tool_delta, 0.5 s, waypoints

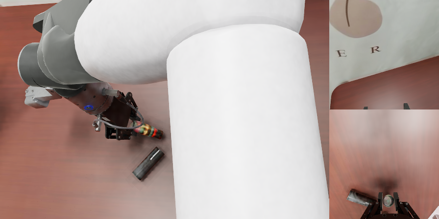R -210 661 224, 14 99 -3, 25 -1 97, 21. L -499 542 367, 27 57 78, 94 4 -35, 70. Camera 707, -20 92 35, 98 22 0

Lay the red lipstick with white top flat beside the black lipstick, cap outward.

R517496527501508500513
